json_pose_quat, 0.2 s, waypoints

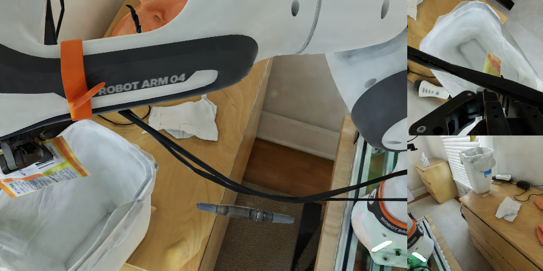R 567 234 458, -15 -10 -98, -56 83 0, 9. Camera 275 439 991, 15 -47 -87, -95 -31 0
{"arm": {"position": [0.567, 0.234, 0.458], "rotation": [0.085, 0.290, -0.953, 0.028], "gripper": 0.009}}

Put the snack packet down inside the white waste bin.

{"arm": {"position": [0.570, 0.239, 0.417], "rotation": [0.114, 0.274, -0.954, 0.052]}}
